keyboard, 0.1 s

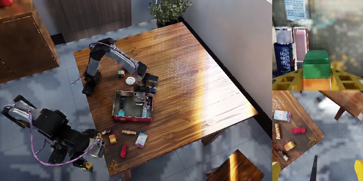R -178 774 202, 44 89 -11, -25 1 -97, 93. L 29 1037 610, 2 98 -17, -99 4 10, 31. Camera 1084, -1 84 54, 100 1 0

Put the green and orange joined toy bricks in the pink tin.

L> d1 f1 x5
